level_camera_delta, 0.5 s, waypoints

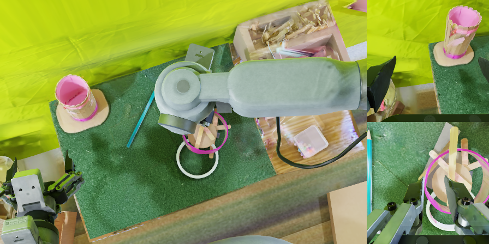R 16 1021 282, 4 99 14, 96 0 -28, 23. L -264 930 182, -16 55 82, 98 1 19, 92. Camera 1087, 0 97 26, 100 0 0

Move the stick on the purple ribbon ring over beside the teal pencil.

R525513497500496499501
